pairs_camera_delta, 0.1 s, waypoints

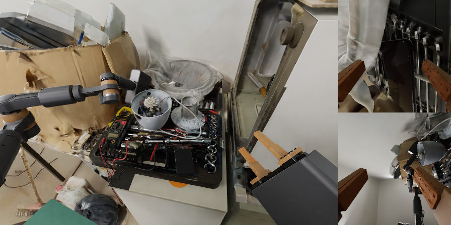R 165 66 318, -48 -69 55, -19 69 70, 49. L -90 -97 796, 41 7 91, -22 97 3, 64. Base. Head 24 44. Camera 506, -7 -74 -67

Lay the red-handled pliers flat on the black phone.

R: position x=+0 y=+1 z=+0 rotation rx=+0.2 ry=+0.2 rz=-0.3 grip=+1 | L: position x=-4 y=+5 z=-3 grip=+1 | base forward=+0 left=+0 turn_left=+0.0 | head pan=-0.2 tilt=-0.1
